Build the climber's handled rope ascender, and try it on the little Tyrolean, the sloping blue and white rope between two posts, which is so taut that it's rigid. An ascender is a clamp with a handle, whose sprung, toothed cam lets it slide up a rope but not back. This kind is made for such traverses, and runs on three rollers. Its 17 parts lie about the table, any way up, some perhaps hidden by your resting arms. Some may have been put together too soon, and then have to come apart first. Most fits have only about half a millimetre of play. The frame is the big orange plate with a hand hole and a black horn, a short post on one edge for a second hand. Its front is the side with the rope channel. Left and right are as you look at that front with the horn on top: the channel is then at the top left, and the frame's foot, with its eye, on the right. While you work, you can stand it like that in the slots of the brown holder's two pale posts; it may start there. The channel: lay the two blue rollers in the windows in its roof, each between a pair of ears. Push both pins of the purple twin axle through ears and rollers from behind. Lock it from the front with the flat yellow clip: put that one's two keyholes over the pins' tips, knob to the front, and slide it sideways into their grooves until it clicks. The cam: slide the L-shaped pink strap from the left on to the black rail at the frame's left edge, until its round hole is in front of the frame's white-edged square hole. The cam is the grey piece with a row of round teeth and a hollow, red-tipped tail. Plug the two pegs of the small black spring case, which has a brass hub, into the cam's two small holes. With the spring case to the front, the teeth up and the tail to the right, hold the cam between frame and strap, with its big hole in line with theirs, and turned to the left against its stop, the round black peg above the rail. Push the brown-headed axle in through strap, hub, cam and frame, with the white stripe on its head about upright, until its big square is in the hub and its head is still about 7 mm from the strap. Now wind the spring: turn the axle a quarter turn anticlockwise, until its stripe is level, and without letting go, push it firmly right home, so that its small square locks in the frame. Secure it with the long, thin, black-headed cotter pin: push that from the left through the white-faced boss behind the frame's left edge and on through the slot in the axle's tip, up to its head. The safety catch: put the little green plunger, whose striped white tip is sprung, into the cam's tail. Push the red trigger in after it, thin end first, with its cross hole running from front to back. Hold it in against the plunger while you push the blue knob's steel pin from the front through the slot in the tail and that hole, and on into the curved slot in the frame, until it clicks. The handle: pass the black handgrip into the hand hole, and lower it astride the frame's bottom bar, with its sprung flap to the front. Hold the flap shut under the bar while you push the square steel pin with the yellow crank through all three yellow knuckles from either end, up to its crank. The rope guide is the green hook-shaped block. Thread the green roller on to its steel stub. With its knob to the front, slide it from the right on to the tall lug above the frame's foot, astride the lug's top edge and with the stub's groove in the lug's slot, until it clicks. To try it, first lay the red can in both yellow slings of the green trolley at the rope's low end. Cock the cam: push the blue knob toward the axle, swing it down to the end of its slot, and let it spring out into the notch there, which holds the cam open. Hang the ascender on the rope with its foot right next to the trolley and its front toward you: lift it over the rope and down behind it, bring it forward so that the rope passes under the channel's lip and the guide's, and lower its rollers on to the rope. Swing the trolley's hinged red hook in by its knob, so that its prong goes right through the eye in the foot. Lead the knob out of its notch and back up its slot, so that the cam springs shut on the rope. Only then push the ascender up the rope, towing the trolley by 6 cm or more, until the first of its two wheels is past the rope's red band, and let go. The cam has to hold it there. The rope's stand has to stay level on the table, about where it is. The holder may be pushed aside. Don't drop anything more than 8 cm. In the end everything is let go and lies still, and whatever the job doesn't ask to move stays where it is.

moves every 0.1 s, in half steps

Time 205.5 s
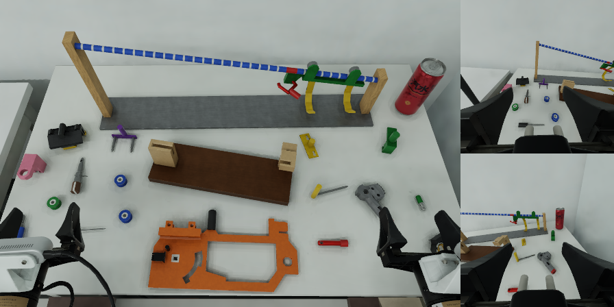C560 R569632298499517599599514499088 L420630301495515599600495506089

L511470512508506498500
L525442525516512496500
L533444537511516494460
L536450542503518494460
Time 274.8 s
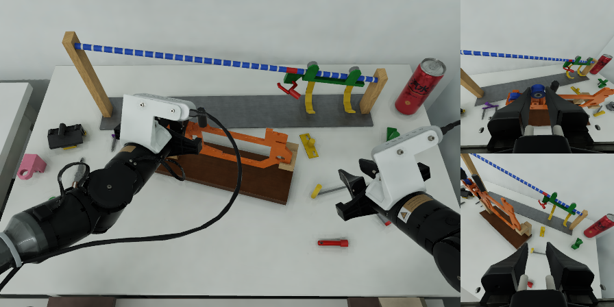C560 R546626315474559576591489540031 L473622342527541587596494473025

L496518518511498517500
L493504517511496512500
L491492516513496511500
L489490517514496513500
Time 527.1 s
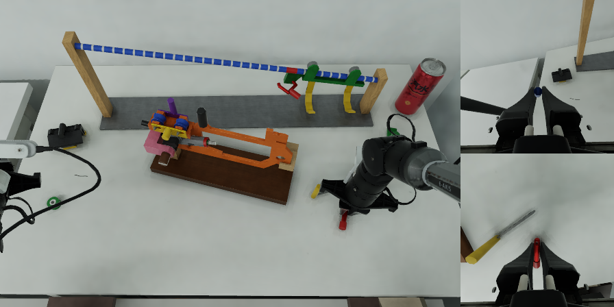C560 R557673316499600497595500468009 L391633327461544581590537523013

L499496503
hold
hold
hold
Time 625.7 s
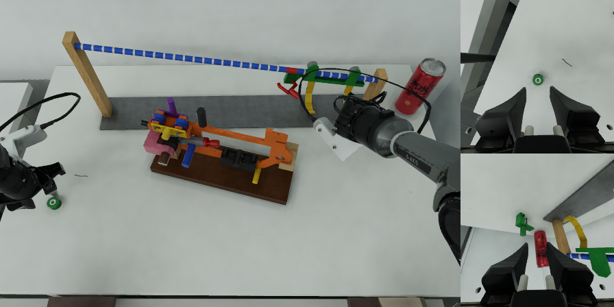C560 R577652355553571547443489581030 L398663319493599511586501551041

R544542463493516483500
R543520466493516483500
R541508467493514483500
R540500470493512483500
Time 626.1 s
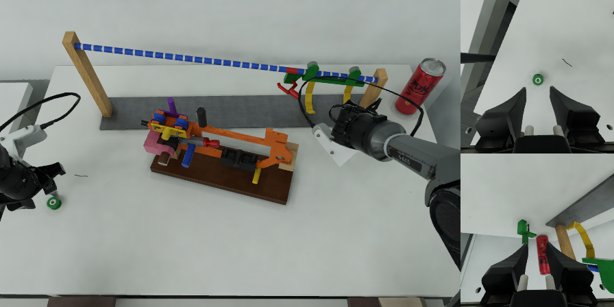C560 R577656355554571546445489582030 L398663319493599511586501551041

R540498470493512483500
R540498468493510483500
R540498468493512483500
R537496471493512483500
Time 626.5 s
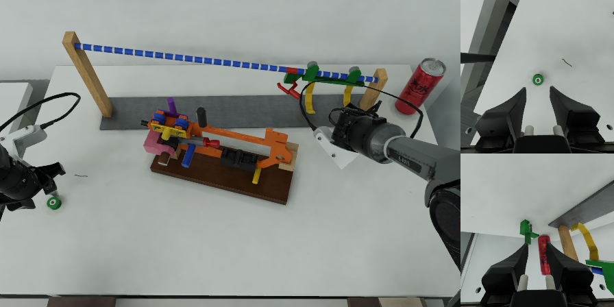C560 R579656353556570544445491583030 L398663319493599511586501551041

R532492479495510487500
R523494483495508491500
R515496490497504495500
R506496494
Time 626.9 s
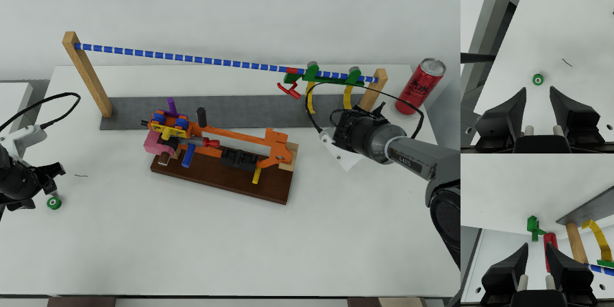C560 R582656351560568541448495585030 L398663319493599511586501551041

hold
hold
hold
hold
R509508513501498502500 L498516513505500502500
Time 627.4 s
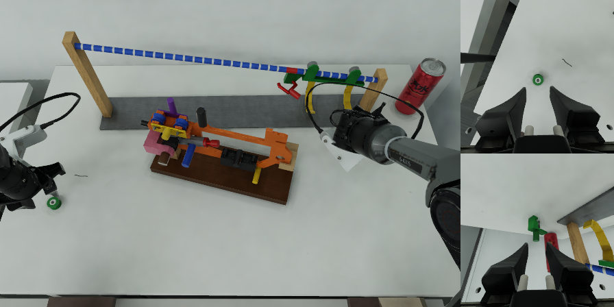C560 R582656351561568541448495585030 L398663320493599511586501551041

R519518524504496503500 L493530524511500503500
R517518523505496504500 L493530522509500504500
R517526520502498504500 L498538510
R517528516 L502540499497502499500
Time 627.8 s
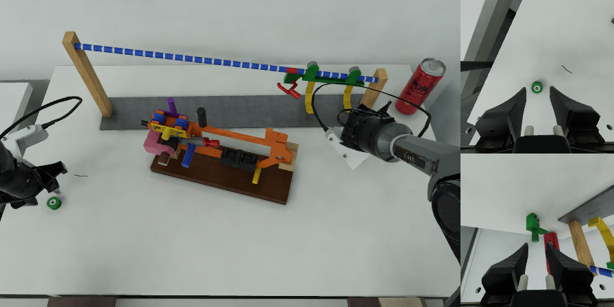C560 R586658353560568542447494585030 L397667322491598515586500552041

R515526512 L503538496
R514524513498500501500 L503534496
R510520511 L503530496497500499500
R510518511 L503528496
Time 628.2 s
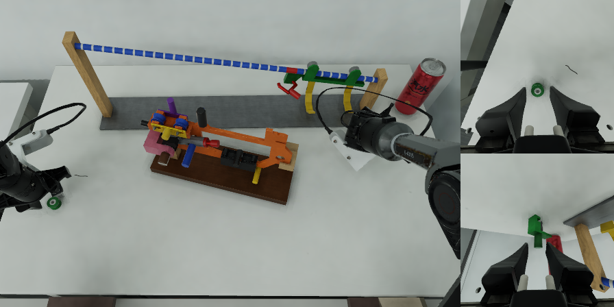C560 R589661354561568541447496585030 L397670322491599514586500551041

R508516511502502504500 L503526496496500500500
R507516512 L503526496
R506514511 L504524495495500498500
R504510512501502502500 L503522494
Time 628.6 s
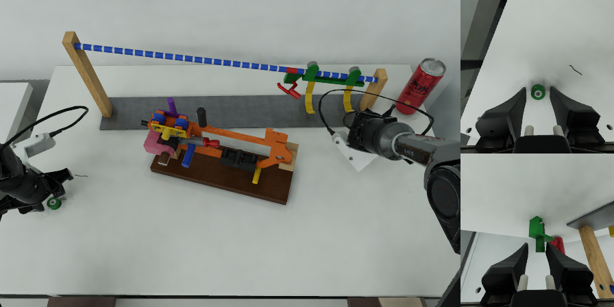C560 R591663354561568540448497585030 L397674322492599512586501551041

R501506511 L503516494
R498504510 L504512495
R498502508 L504510495
R498500508 L504510495
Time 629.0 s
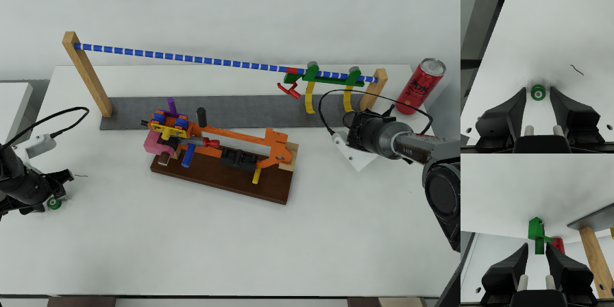C560 R591663355561568540448497585030 L397674322492599512586501551041

R499500507 L504508495
L504508495
L503508496
L504506498
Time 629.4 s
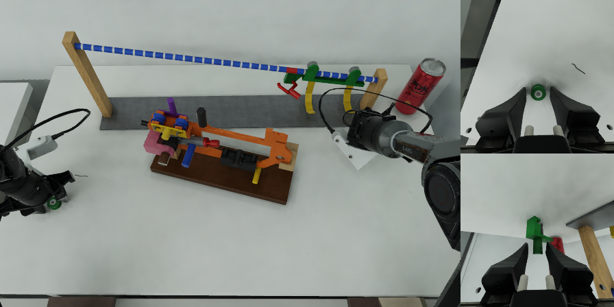C560 R591663356561568540448496586030 L397675321492599511586501551041

hold
hold
hold
hold
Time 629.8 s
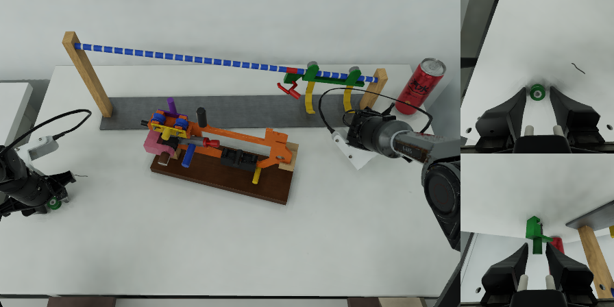C560 R591663356561568540448496586030 L398675321492599511586501551041

R499500498501500502476 L499500498500500500477
R499500498500500500476 L499500498500500500477
R499500498500500500489 L498500501500500500488
R499500498500500500493 L498498501500500500493
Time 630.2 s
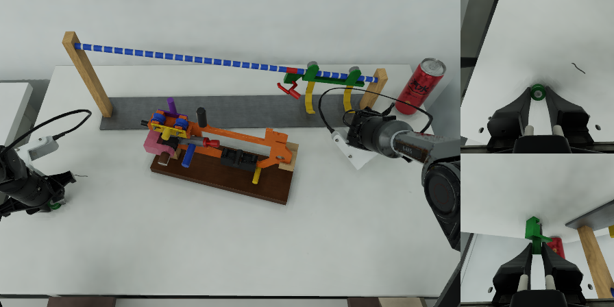C560 R591663356561568540448496586014 L398675321492599511586501551025

R499500498500500500493 L498498501500500500493
R501500497500500500493 L498500501500500500493
L498500501
hold
R503484496499502498490 L502488490495500498490
R503468494 L503478480489500497490
R503456496 L501464486492500498504
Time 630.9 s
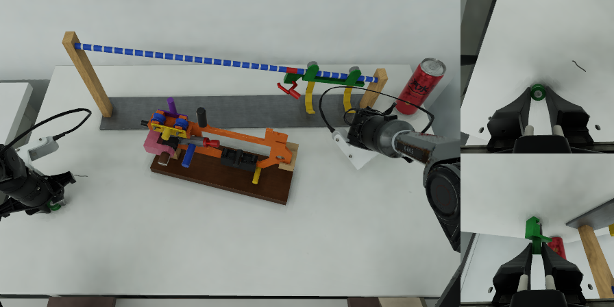C560 R591662355561569539449496586014 L398674320494599508586501551025

R499448503502498499490 L498452496
R498460505 L496456505504500503490
R500472504 L496466509506500503490
R502484504 L495474507506500503504
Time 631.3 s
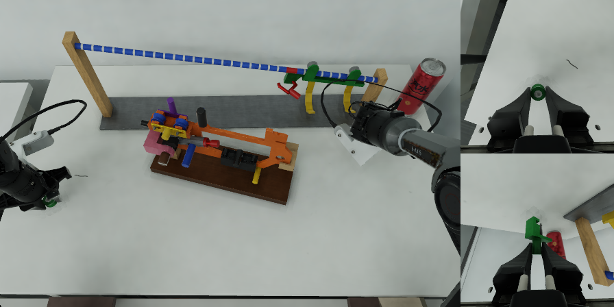C560 R590658355560569540449495586014 L398669320494599509586501551025

R502486504 L495478507
R503488505 L496482505504500503490
R503488505 L496486502
R500488504 L496488502503500501504
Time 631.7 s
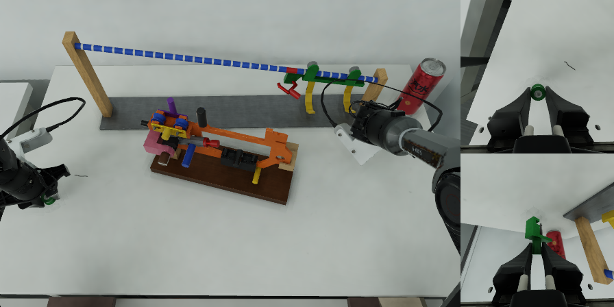C560 R590657355561569540449495586014 L398668321493599510586501551025

R502492504 L496490502
R501496502 L498490501501500502490
L497492499
L498494501500500500504
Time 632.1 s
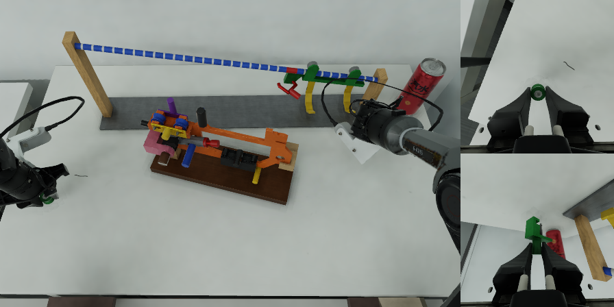C560 R591656355561568540449495586014 L398667321493599511586501551025

hold
L500500500500500500490
hold
L500502500500500500504
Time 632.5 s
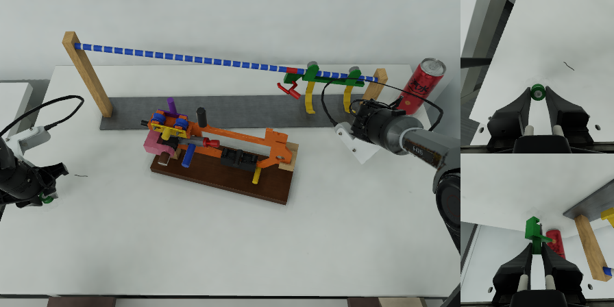C560 R591656355561568540449495586014 L398667321492599511586501551025

R498472492497506495490 L530494498502498492500
R497446481496510488490 L559486496505498484490
R453426500505494502490 L594468498511496474490
R405422525515472519490 L619456498514496467504
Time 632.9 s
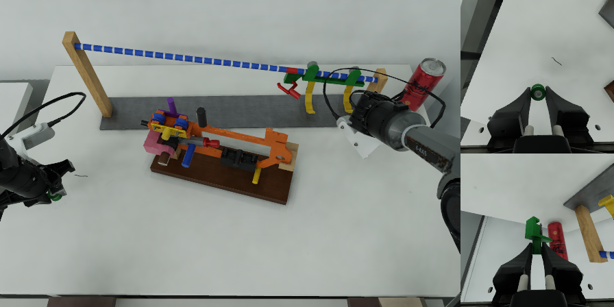C560 R588648355563567540450495587014 L406663321500599516585492552025

R383418539535462536490 L635442499520498460500
R379414541548462545490 L640432496522498457490
R387426535554468551490 L641426489523500454490
R395444528549472553490 L643424483523502454504
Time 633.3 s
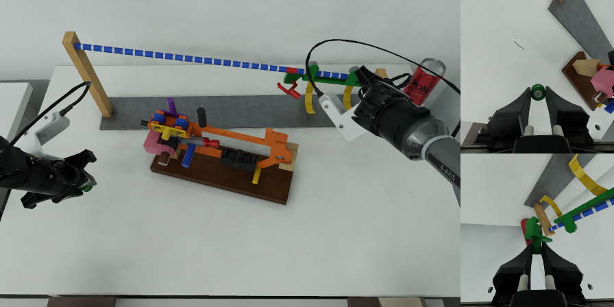C560 R574634359543565563442467574014 L424652321517595528582471550025

R396456521543470556490 L641422475521506450500
R391458517541468555490 L638418470520506449490
R388460507535466558490 L633414461518508445490
R386460499532466560490 L630412454517510446504
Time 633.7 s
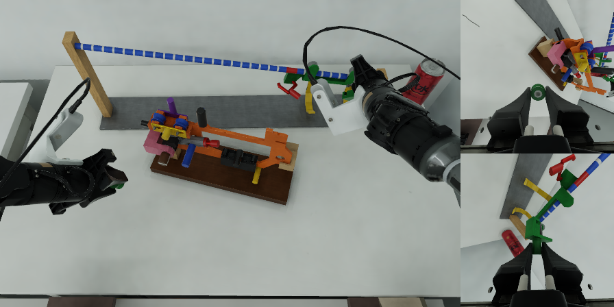C560 R561626361515556581449434556014 L447637315543581540573443538025

R381462488526464563490 L623408446516514444500
R378464479521462566490 L619406439513514443490
R376466466514458565490 L609404436513516443490
R376468457510458565490 L599404434513516443504
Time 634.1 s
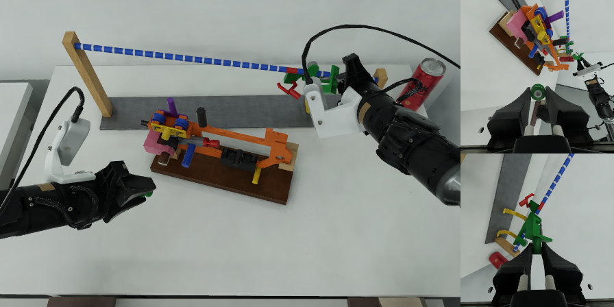C560 R547621357487547587464416540014 L464622305565562543559423523025

R378470445503456566490 L582410445512510446500
R380470435498456569490 L568414457511506451490
R379474421492452570490 L555438471505504463490
R383476412486452568490 L548460479501506472504
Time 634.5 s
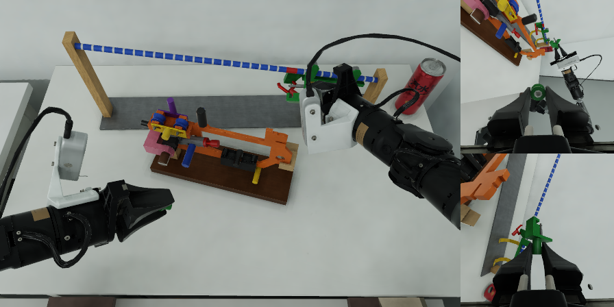C560 R533616347458538582481407533014 L474611296579545542545411511025

R387478402479452568490 L540486486495506482500
R390478391474450566490 L535498488489508488490
R395478379467448565490 L524500499488502490490
R399480370462448565490 L517498507491500491504
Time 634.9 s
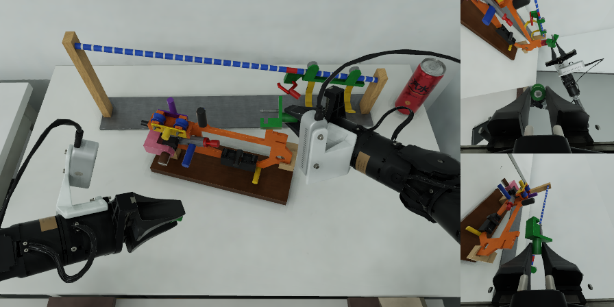C560 R522614334435532569495408538015 L478610292582543538543410509025

R406480362456446562490 L513498511491496491500
R413480356450446560490 L512498514492496493490
R424486357446450556490 L512498514492496493490
R434490363441456551490 L510498515492496493504
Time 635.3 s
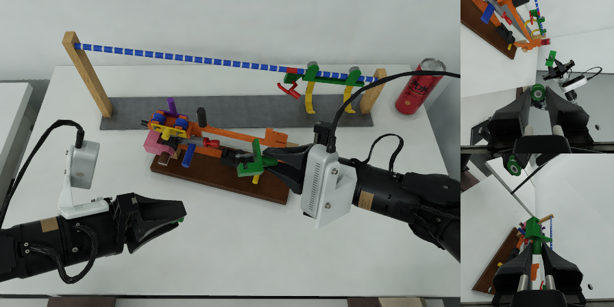C560 R510614310413526542503418557015 L479610292582542538542410510025

R439498394444470543490 L509496513494496492500
R442504420447482537490 L507496510494498494490
R438506447460488530490 L505498504
R436506464467490527490 L501500502500500500504
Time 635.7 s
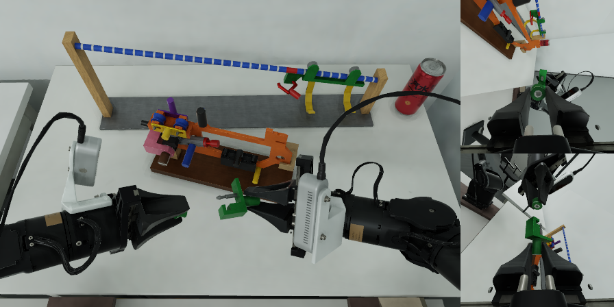C560 R503617297408525529502428570015 L480610293583541538539409513025

R442502476474490523490
R449504481477490521490 L500498500500500500490
R464498487477494521490
R475492491479496520490 L500500500501502502504
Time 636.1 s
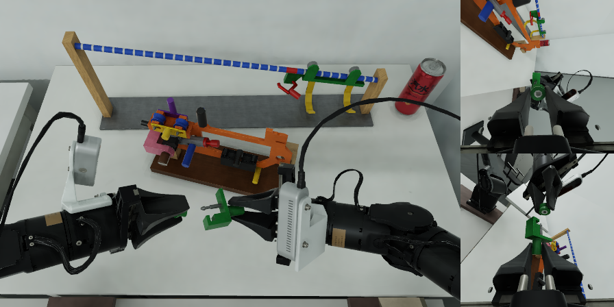C560 R498619295407525525500430571015 L480610293583541538539409513025

R481488494479498520490
R481486494479496520490 L499498498500500500490
R480486492479496520490 L501498497
R480486492479496520490 L499500498500500500504
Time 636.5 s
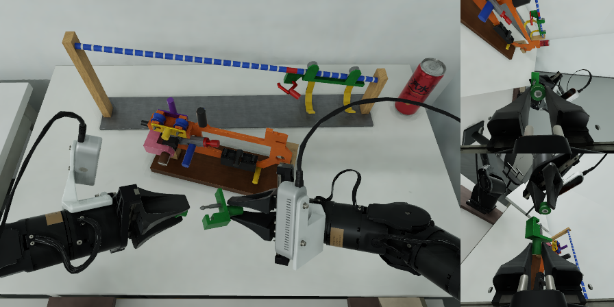C560 R498620296407526526501430572015 L480610293583541538539409513025

R482482491481496519490
R487480493487496518490 L499500498500500500490
R492482493491498514490
R495486496496498509490 L500500500500500500504
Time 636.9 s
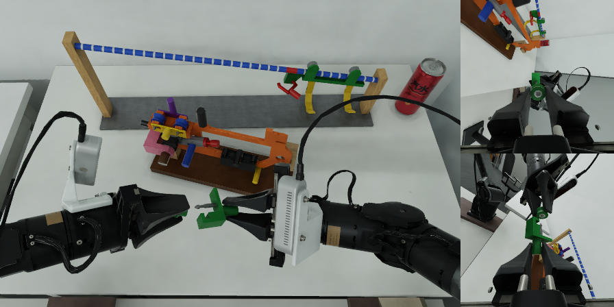C560 R496619295405521523504436577015 L480610293583541538539409513025

R499492498
R499496498 L500500500500500500490
hold
L500500500500500500504
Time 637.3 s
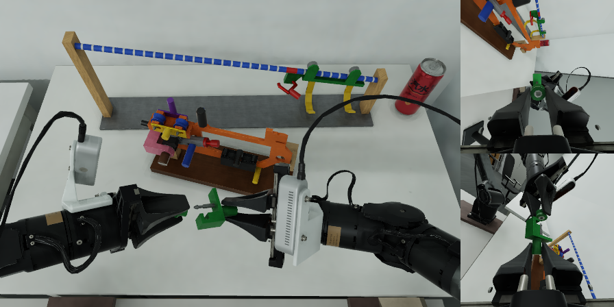C560 R496618294404519522505437577015 L480610293583541538539409513025

hold
L502502504502498499490
L505502509
L506504508503498501504
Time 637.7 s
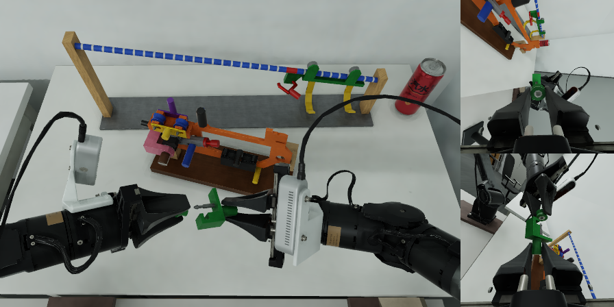C560 R496618294404519522505437577015 L480610294583541538539409513025

L507504505
L509506504500498500490
L507508505
L505510504498500501504
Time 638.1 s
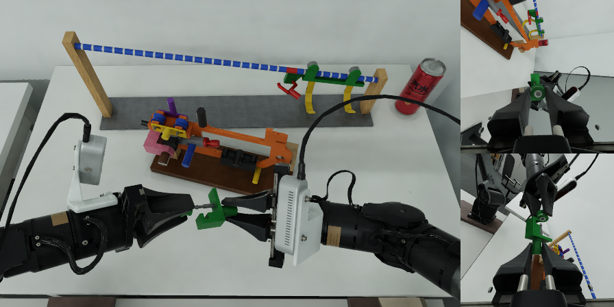C560 R496618294404519522505437577015 L481609294583540538538408512025

L504510503
L503510501499500503490
L503508501
L501508502500500500504
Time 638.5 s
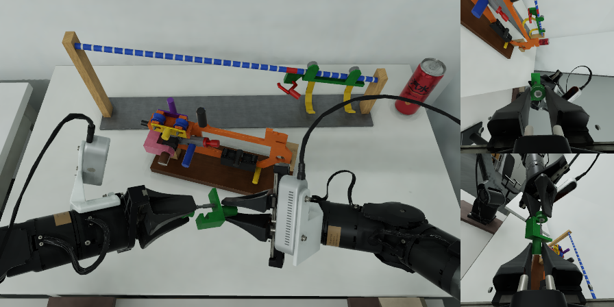C560 R496618294404519522505437577015 L482610293583541537539409512025

L500506504
L498506505501498502490
L498506505
L498506505500498500504
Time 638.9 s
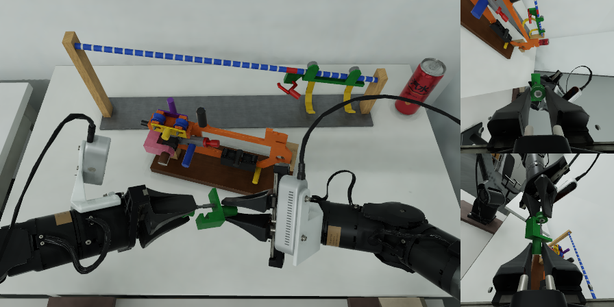C560 R496618294404519522505437577015 L482610294583540537539409512025

L499506503
L500502500500500500490
L500498500
L500498500500500500504
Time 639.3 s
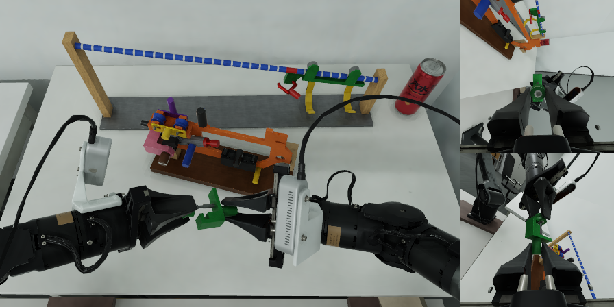C560 R496618294404519522505437577015 L482611294583541538539409512025

hold
L500498500500500500490
hold
L500498500500500500504
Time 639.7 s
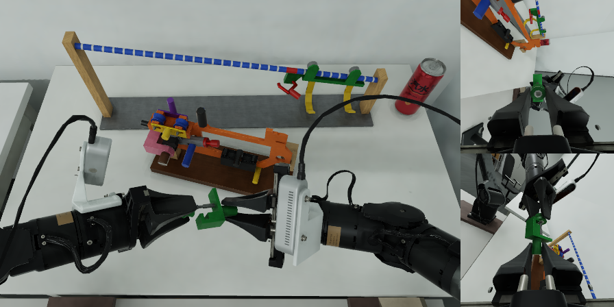C560 R496618294404519522505437577015 L482611294583541538539409512025

hold
L500498500500500500490
L502498504
L503498505502498499504
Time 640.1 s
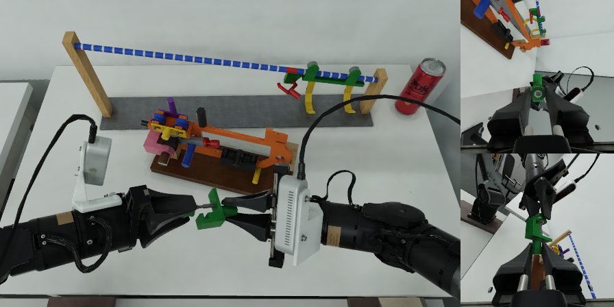C560 R496618294404519522505437577015 L482611294583541538539409513025

L503500505
L505500504502498499490
L505504502
L507504501500500500504
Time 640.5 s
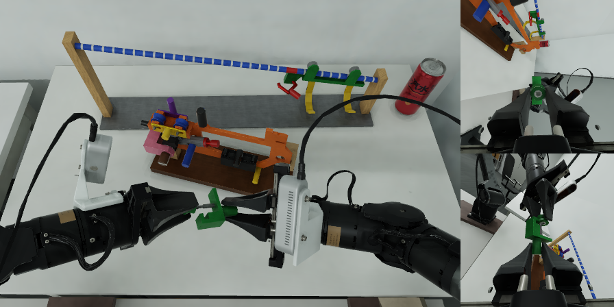C560 R496618294404519522505437577015 L482611295583541539539409512025

L507504501
L507504501499500498490
L509506500
L509506500500502500504
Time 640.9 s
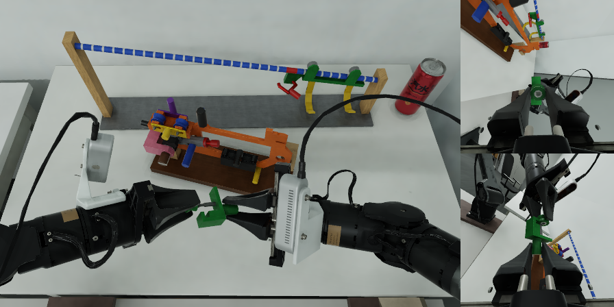C560 R496618295405520523506437577015 L483611296582540540538408513025

L511508494
R498498496 L513510491498506501490
R497498495 L512508489496506502490
R496498493 L510510488496508502504
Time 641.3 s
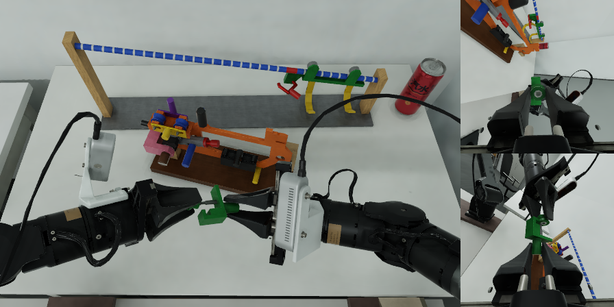C560 R496618296405520524506437577015 L483611297582540541538408512025

R495496491 L510508485496508500500
R495496491 L510506485497508499490
R495496491 L510506485496508500490
R495494491 L509508486496508500504
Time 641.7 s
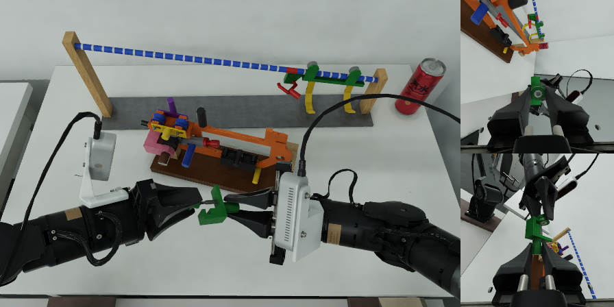C560 R497618296405521524506437577015 L483611297582540541538408512025

R495494491 L509508486496506500500
R497494490 L508508485496506500490
R495494491 L509506486496506500490
R495494491 L509506486496506500504
